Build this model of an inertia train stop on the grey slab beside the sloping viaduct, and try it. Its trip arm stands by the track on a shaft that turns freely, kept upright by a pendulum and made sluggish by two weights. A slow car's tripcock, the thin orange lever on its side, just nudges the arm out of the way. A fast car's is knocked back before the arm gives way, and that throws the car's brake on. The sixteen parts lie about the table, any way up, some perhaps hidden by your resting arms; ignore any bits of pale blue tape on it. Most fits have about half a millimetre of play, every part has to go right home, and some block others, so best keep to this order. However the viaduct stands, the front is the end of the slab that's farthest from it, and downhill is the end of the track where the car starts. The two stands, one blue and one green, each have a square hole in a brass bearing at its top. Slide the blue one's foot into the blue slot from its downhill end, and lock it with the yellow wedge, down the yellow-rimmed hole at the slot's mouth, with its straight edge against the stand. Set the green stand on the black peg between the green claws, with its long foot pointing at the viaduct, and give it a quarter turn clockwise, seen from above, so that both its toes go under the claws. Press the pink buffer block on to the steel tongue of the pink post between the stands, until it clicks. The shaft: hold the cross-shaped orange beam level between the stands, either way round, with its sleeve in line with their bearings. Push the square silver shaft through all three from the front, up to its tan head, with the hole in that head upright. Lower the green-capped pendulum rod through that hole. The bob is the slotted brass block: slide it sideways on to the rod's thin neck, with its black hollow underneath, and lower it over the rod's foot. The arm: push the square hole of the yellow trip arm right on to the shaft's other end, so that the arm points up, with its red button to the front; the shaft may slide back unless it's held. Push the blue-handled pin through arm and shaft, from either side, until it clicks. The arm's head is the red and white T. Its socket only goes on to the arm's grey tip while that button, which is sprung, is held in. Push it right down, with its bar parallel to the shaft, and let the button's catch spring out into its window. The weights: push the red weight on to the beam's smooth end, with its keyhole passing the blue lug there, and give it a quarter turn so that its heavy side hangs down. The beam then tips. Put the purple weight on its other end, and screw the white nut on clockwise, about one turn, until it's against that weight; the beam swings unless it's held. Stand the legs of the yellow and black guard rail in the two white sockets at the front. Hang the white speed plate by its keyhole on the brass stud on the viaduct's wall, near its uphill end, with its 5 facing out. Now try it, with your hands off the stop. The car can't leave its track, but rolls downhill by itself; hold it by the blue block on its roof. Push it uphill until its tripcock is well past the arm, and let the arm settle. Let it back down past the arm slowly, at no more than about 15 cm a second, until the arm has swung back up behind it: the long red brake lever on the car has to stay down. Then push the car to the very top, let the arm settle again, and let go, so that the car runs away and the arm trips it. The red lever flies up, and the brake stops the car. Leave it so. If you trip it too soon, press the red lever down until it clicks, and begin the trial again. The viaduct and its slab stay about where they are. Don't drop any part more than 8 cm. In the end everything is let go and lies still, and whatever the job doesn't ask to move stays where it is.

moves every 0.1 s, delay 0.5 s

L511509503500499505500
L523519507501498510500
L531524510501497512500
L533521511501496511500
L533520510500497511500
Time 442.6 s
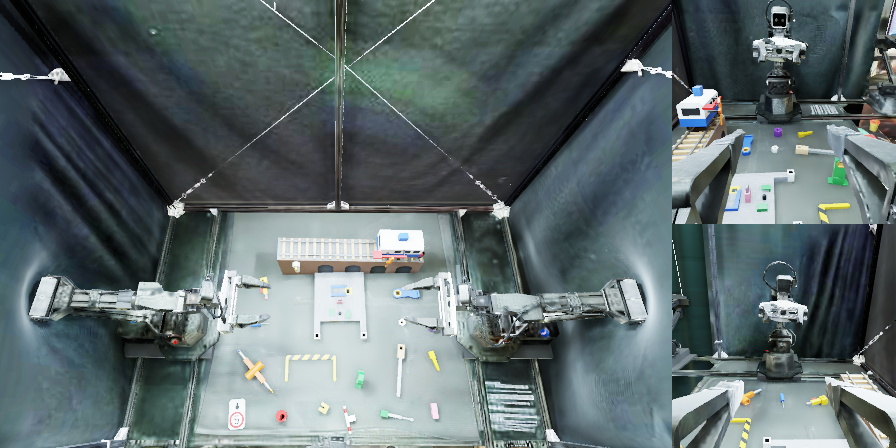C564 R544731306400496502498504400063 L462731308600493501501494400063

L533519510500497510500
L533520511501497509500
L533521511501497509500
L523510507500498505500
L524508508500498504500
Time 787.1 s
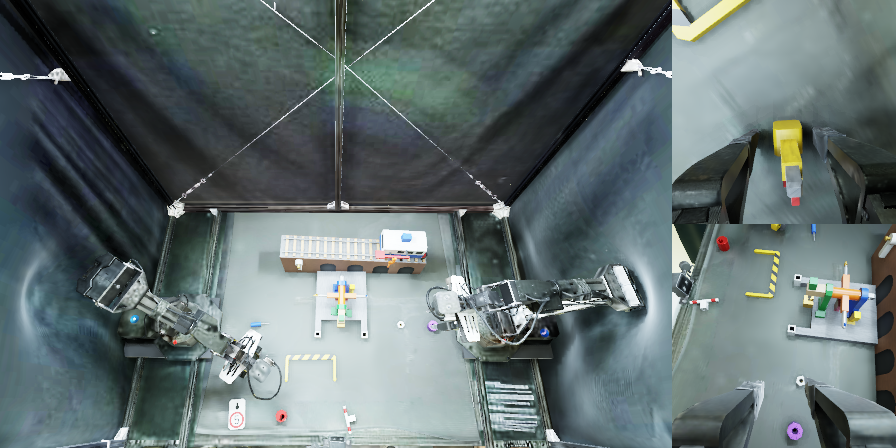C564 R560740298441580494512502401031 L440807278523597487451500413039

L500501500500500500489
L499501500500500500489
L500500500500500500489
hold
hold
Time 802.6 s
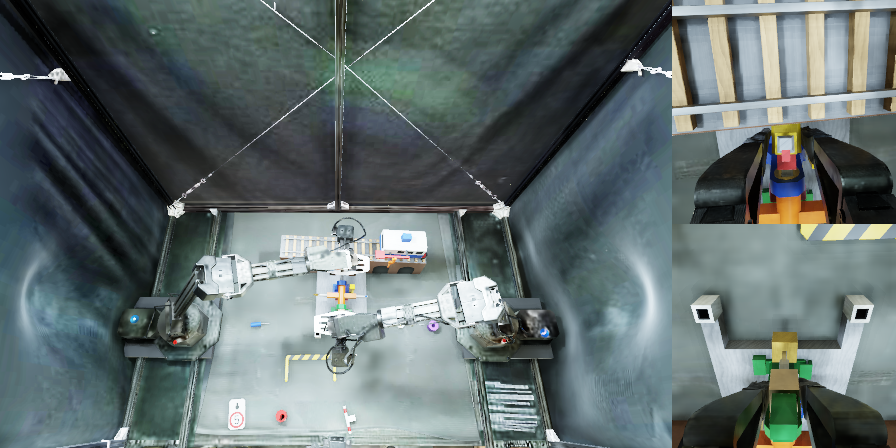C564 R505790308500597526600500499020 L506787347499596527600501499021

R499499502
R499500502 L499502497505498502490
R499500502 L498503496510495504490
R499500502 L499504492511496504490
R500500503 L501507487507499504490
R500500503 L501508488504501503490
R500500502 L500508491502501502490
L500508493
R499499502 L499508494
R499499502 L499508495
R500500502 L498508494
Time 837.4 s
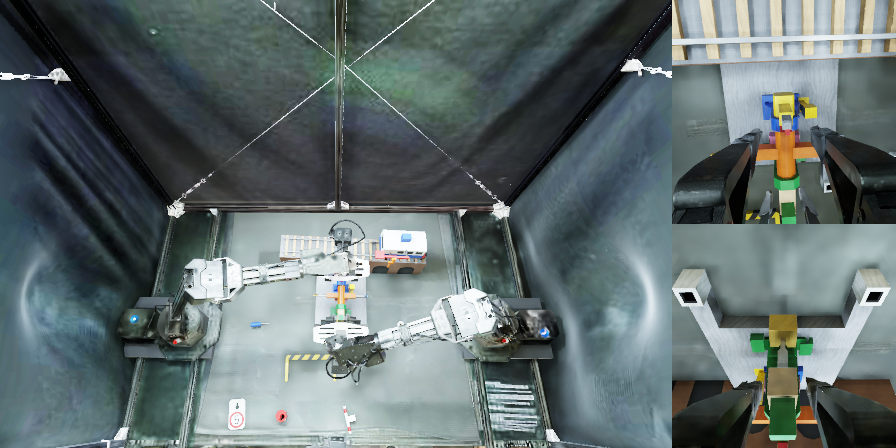C564 R505789310500583556600500499034 L505774338500597524600500501036

R501479486 L492474487499507501500
R499470478 L483470481499513502500
R497464472 L477473479498518503500
R497472463492496500500 L472482480498520503500
R497482457486495499500 L470491480498520503500
R498488468488496500500 L479498488498513502500
R499495467487496500500 L479503488498514502500
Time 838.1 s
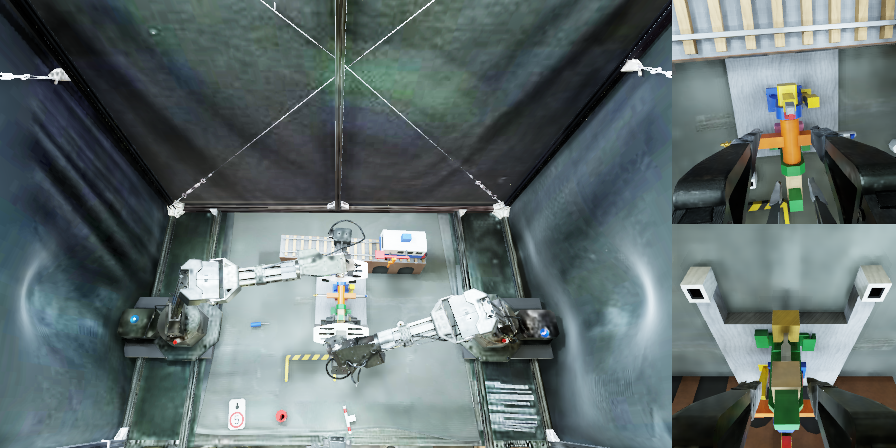C564 R505787309502583556600499498035 L503769336501597523600501494036

R499500462483494499500 L474506487498517503500
R499498469487495500500 L480505490499512502500
R498500466486495500500 L478508489499513502500
R499503460483494499500 L473511488498517503500
R498501468486495500500 L480510490498513502500
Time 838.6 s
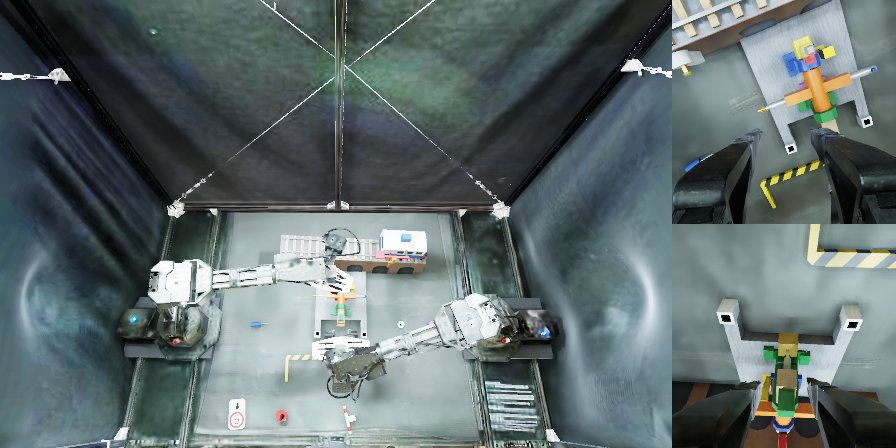C564 R506782296504588547600494502035 L493761327504598520594503466036

R499502466485496500500 L478512490498513502500
R499505460483495500500 L472517489498516503500
R499503467487496500500 L478514490499512502500
R499505465486496500496 L476517491499512502500
R499506460483495500500 L471521490498516503500
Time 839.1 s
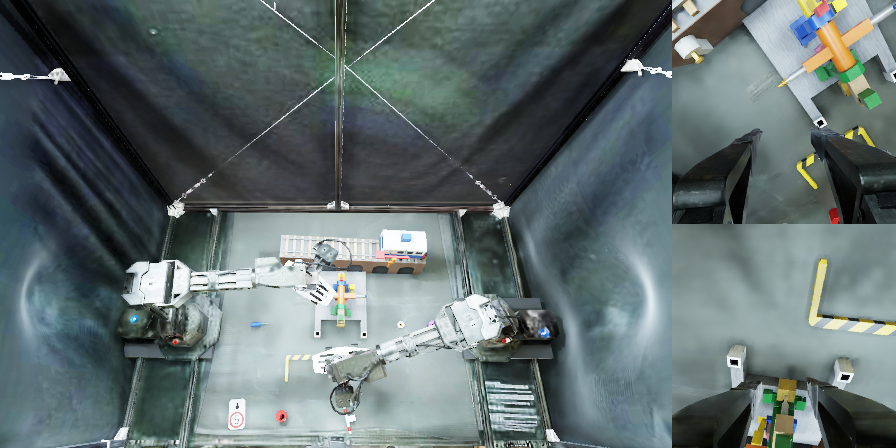C564 R507785284505596528599491510035 L482762322506598517583504444036

R499505467486496500500 L476518492499513503500
R500505465486496500500 L475520491499512502500
R501508461484496500500 L471524490498515502500
R501507464485497500500 L473523491498513503500
R502512464486498500500 L472525492498513503500
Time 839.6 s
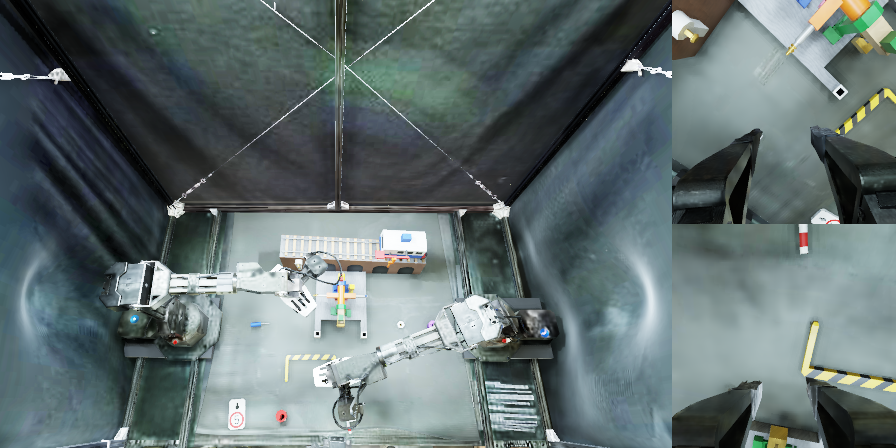C564 R507787271506600508598493517033 L472766318508599513568504427036

R503517463486498500500 L470529492499514503500
R503518464487498500500 L471528492499513502500
R504511474491498499500 L470529492498513502500
R503505486495499499500 L468532492498513502500
R503501492 L469532493498513503500
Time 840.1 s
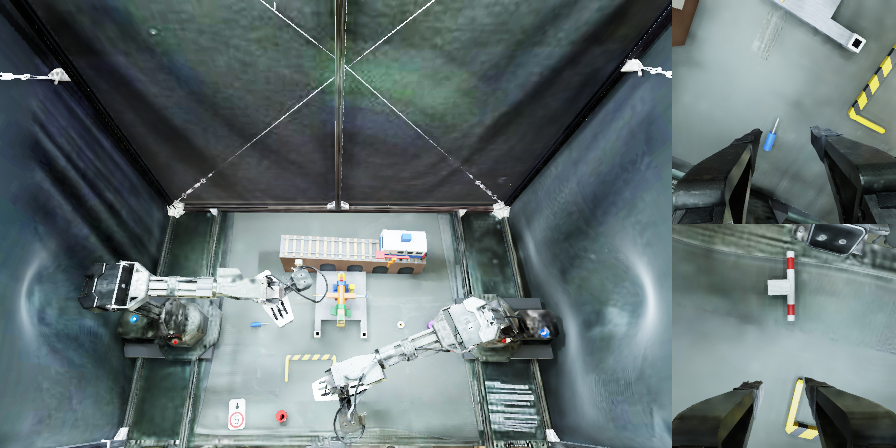C564 R506790259506599487597497523031 L461772314510599509550503413036

R503501494 L478525495499508503500
R503500494 L483523496499506503500
R502500494 L484524497499505503500
R502500494 L485524497499505503500
R502499494 L486521497499504503500
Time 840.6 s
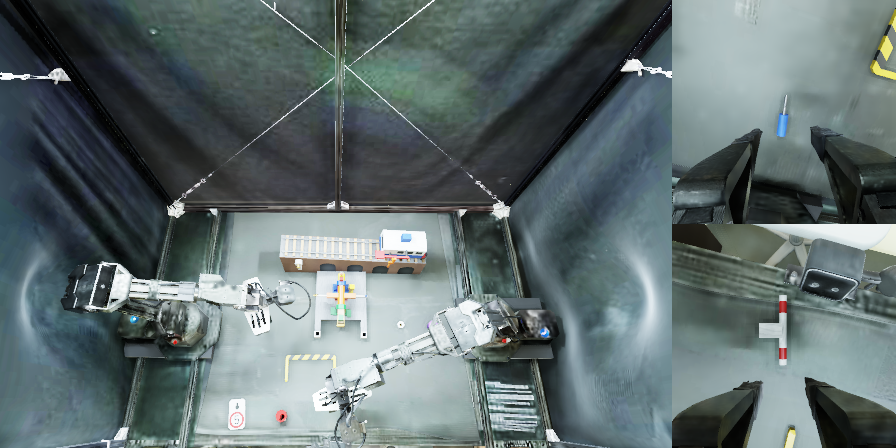C564 R507795250506597475597500524031 L448782311512599506529502404036

R502499494 L488519497500503503500
R502499494 L490516498500502503500
R502499496 L491515498500502503500
R502500496 L490515499499502503500
R501500498 L490515499499502503500
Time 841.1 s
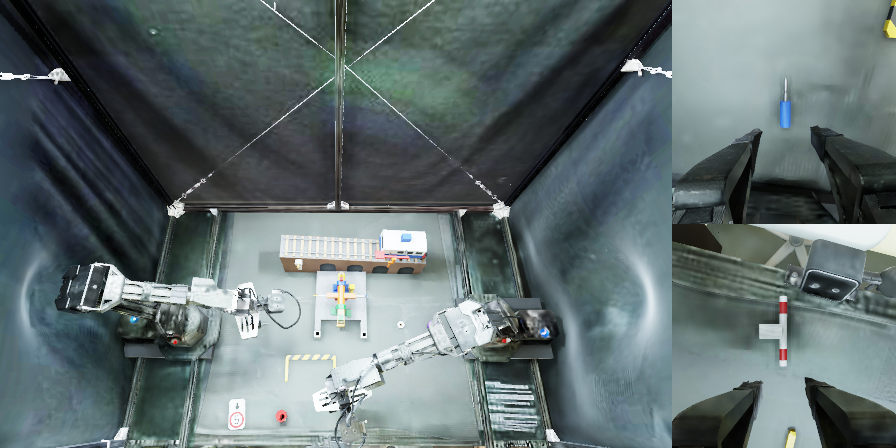C564 R507795250506597475597500524031 L442789309512599504519501402036

L490515499499502503500
L493512499500500503500
L494510500500499503500
L495509500500499504500
L496508500500499503500
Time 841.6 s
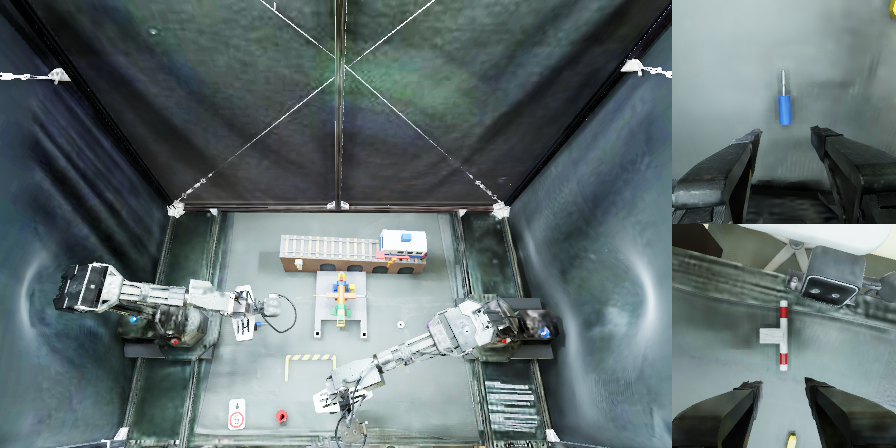C564 R507795249507596474597500525031 L439792308513599503514501401036

L496508500500499503500
L496508500499499504500
L496508499499499504500
L495508499500499504500
L495508500500499504500
L496508500500499503500
L496508500499499503500
L495508500500499504500
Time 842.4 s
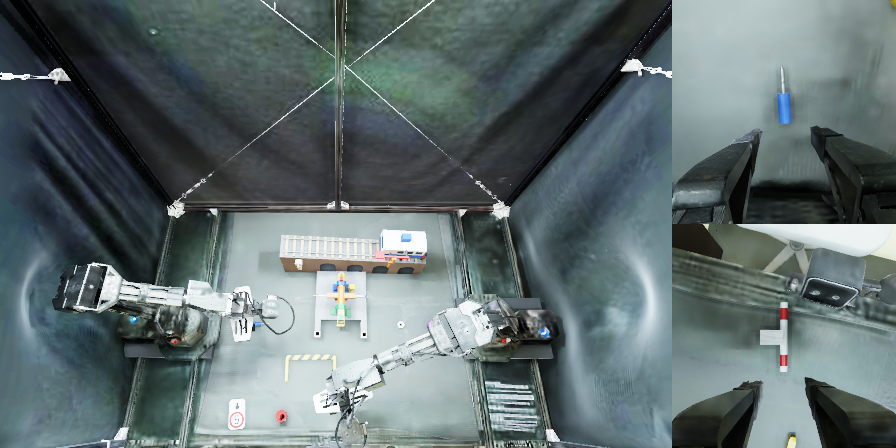C564 R507795249507596474597500525031 L438794308513599503512501401036

L495508500500498504500
L495508500500498504500
L496506500499499504500
L498504500499499503500
L498505500500499503500
L499505500500499503500
L499505500500499503500
L499505500500498503500
L500505500
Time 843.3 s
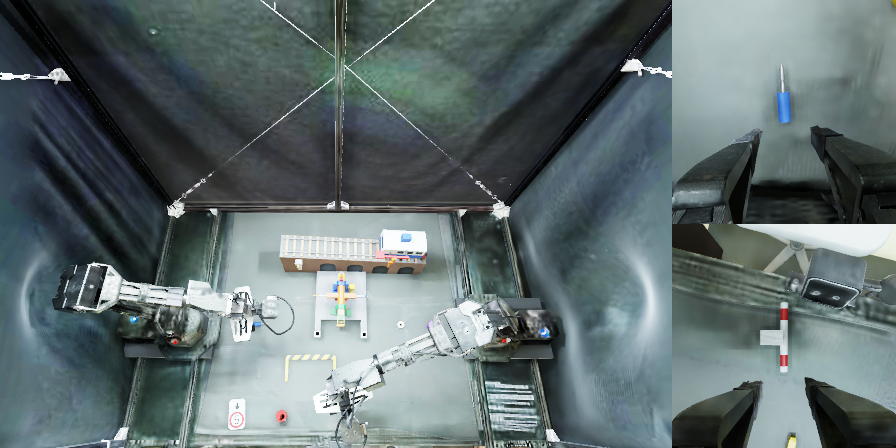C564 R507795249507596474597500525031 L438794308513599503512501401036

L500505500
L500505500
L500505500
L500505500
L500505500
L500505500
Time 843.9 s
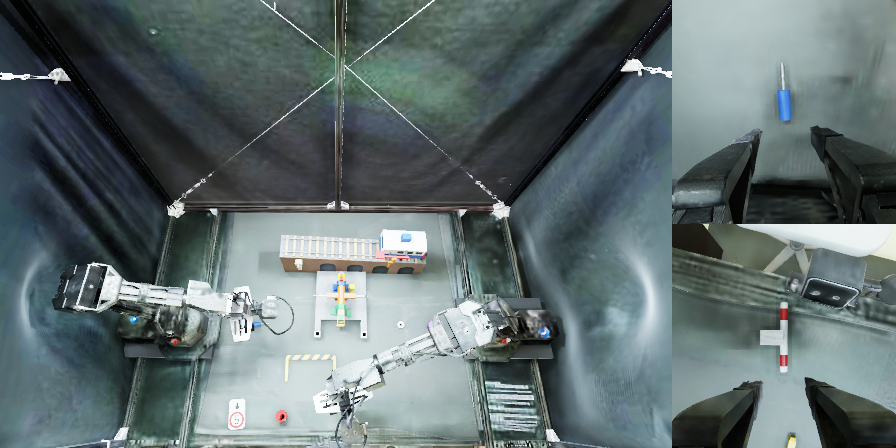C564 R507795249507596474597500525031 L437794308512599503512502401036

L500503500
L501503500
L500503500
L501503500
L501503500
L501503500
L501502500
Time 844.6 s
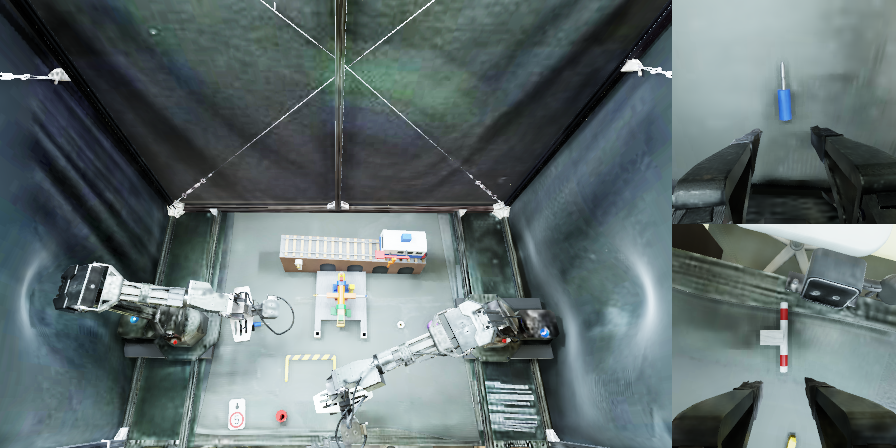C564 R507795249507596474597500525031 L437795308511599503512502401036

L501502500
L500502500
hold
L500502500
hold
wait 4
